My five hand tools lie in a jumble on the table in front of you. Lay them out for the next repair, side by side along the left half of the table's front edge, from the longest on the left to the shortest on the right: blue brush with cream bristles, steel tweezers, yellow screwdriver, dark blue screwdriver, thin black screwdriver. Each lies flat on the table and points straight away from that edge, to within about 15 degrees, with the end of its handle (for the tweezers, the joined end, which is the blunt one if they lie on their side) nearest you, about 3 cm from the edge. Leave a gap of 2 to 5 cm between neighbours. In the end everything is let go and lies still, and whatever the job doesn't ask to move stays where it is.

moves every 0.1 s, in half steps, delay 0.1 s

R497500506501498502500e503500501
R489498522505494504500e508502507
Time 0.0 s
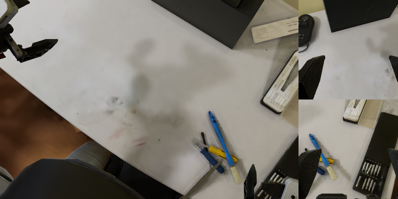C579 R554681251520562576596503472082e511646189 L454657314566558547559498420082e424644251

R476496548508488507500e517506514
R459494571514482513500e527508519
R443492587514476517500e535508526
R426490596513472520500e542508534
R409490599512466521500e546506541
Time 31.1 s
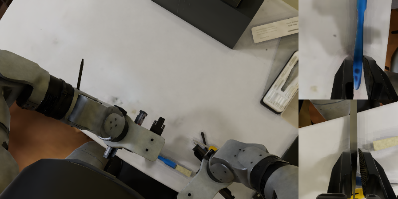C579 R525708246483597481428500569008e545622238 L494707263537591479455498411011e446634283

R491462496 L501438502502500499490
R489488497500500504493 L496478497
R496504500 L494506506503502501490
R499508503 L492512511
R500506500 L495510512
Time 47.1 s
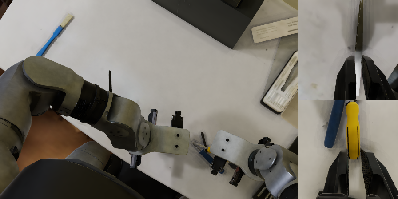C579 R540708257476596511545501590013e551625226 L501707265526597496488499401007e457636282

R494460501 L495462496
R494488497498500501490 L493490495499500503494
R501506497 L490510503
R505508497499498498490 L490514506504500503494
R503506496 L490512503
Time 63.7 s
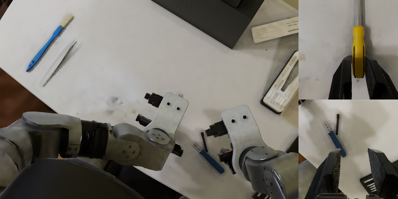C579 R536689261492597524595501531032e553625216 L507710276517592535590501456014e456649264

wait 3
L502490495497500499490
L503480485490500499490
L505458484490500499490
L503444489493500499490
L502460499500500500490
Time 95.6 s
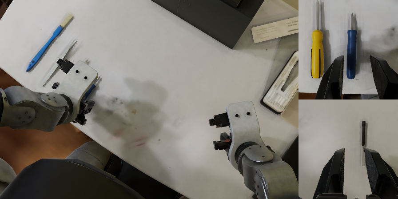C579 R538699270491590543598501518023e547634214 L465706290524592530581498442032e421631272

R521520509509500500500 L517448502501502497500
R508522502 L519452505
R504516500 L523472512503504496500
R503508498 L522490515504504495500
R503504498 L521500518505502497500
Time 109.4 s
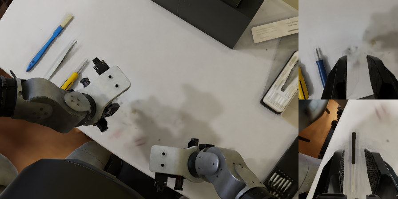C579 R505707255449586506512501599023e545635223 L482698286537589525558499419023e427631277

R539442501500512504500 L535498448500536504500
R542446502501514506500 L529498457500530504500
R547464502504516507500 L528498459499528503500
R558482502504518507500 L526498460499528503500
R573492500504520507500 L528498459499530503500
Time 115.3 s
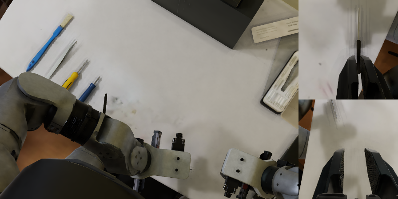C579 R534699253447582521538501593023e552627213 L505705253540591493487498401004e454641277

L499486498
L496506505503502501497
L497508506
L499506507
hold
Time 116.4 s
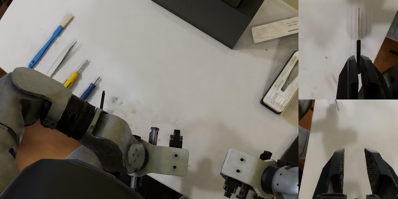C579 R534699253447582521538501593023e552627213 L503703256539592496491500400004e451640278

L464488534498458497497
L467488535498456497497
L463490537498456497497
L465490536498456497497
L461490538499456498497
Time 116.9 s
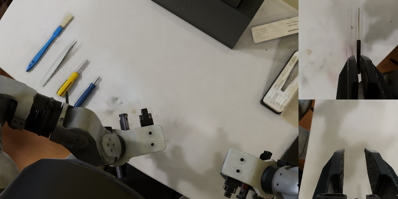C579 R534699253447582521538501593023e552627213 L493703264538592510523501403004e439639277

L463490537498456497497
L461490538498456497497
L461492538499456498497
L460490539499456498497
L458492539499456498497
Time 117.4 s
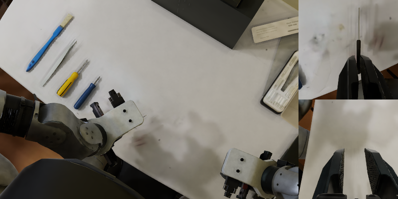C579 R534699253447582521538500593023e552627213 L484702273533592522554501416004e430637274

L455492539499456498497
L460498539501456497497
L462502535501460497497
L470504528500470500497
L476514523501480502497
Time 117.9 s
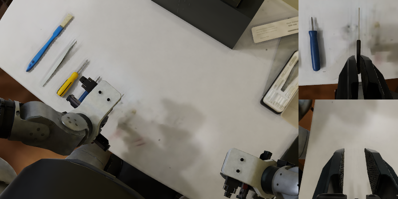C579 R534699253447582521538500593023e552627213 L475701281525591531578500438004e424635271

L483522514498488501497
L484526509498490501497
L489522504498494501497
L490516503501494502497
L490514503
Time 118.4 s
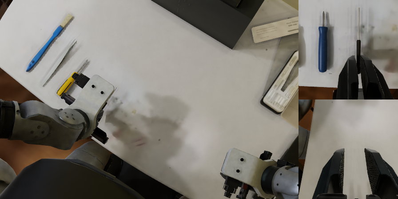C579 R534699253447582521538500593023e552627213 L473705283523592532582499443004e424635270

L493516499
L493518499
L494518497
L492512498
L492506498
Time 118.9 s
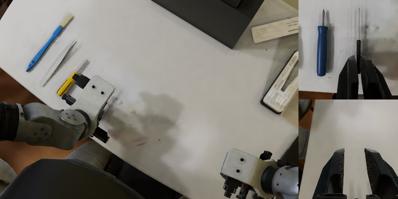C579 R534699253447582521538500593023e552627213 L473708284523591533583500444004e425637269

L494504497
L494504497
L492504498
L494502497
L494502497
L494502497
L494502497
L494502497
L494502497
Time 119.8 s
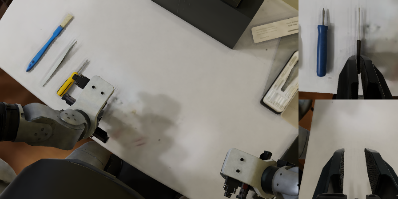C579 R534699253447582521538500593023e552627213 L472708284522592533583500444004e425637269

L496502497
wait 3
L500502500
L500506500
L502500492495500498521
L507492484491498496521
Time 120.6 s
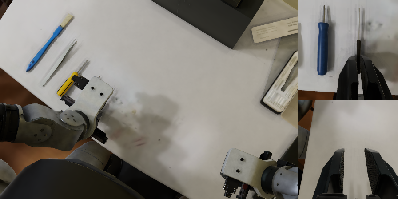C579 R534699253447582521538500593023e552627213 L472709283522592533583500444007e425637269

L507476484492498498514
L504464491495498498500
L496442518499498498500
L492426539503498496500
L488438557506500494500
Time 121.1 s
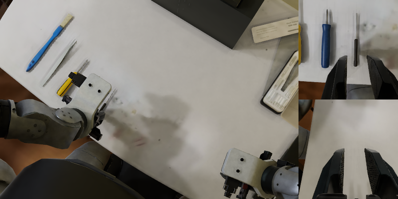C579 R534699253447582521538500593023e552627213 L471702284522592532583499445023e422633271

L490456565507500492500
L488472561505500493500
L484476571508500493522
L479478578509498495522
L480482575509498495511
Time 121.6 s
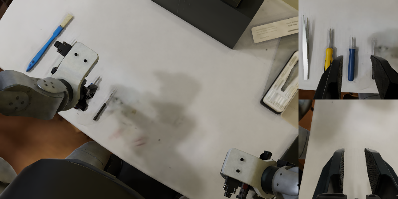C579 R534699253447582521538500593023e552627213 L468694297527589536583498444039e419624275

L478482576510498494500
L478480579510498494500
L478480579511498496500
L485482559511498499500
L486486549509498500500
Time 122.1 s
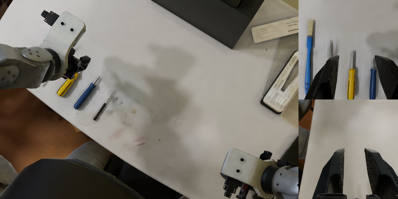C579 R534699253447582521538500593023e552627213 L464691311530586541583498444045e419620277

L485484547508498498500
L486482549508498498500
L488484544508498498500
L490484540508498498500
L489486538506498499500
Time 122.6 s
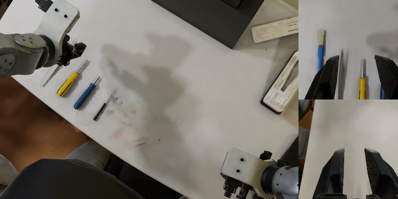C579 R534699253447582521538500593023e552627213 L461690317531585543583498444045e420620277

L493484536506498499500
L491486533506498499500
L494486531506498499500
L495486528506498499500
L497486524506498499500
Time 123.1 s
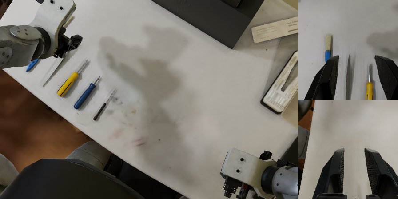C579 R534699253447582521538500593023e552627213 L460690321531584544582499443045e420619278

L499488519
L500488516
L500488516
L500488516
L500488516
L500488516
L500488516
L500488516
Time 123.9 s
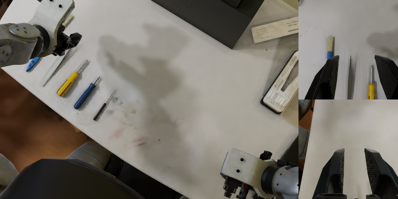C579 R534699253447582521538500593023e552627213 L460689322532584544582499443045e420619278

L499490514
L499494510
L498496505
L500496504
L500498504
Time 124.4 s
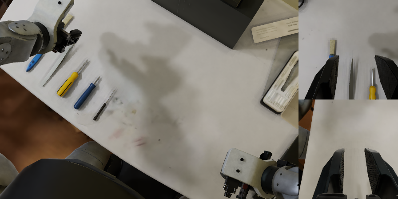C579 R534699253447582521538500593023e552627213 L460689323532583546583500444045e420619278

L499498503
hold
hold
hold
hold
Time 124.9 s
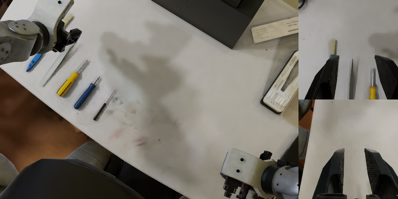C579 R534699253447582521538500593023e552627213 L460688324532583546583500444045e420619278

hold
hold
hold
hold
hold
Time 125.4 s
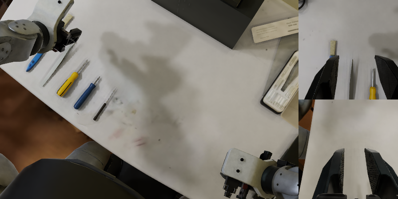C579 R534699253447582521538500593023e552627213 L460688324532583546583500444045e420619278

done
